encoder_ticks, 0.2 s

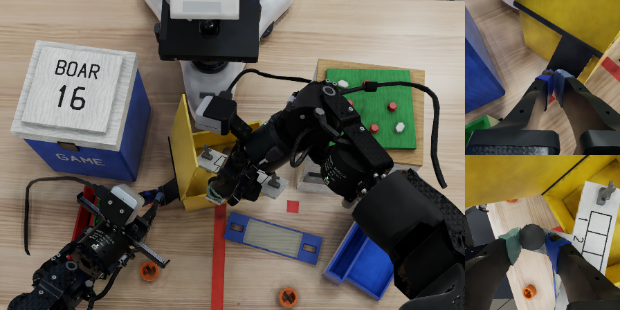R joints 49 21 -61 60 77 37 -62, 281 4 131, -23 58 -78, 83 -30 -47, 23. L joints -3 -30 39 66 -21 -7 -19, 285 98 50, 74 -52 -42, -57 -82 0, 0. Camera 58 -25 903, 33 1 -94, 4 -100 0
2601,2289,1359,2726,2922,2473,1339,23,2012,1703,2490,2795,1813,1972,1830,0

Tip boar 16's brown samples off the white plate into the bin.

2597,2298,1360,2738,2921,2473,1343,0,2012,1703,2490,2795,1813,1972,1830,0
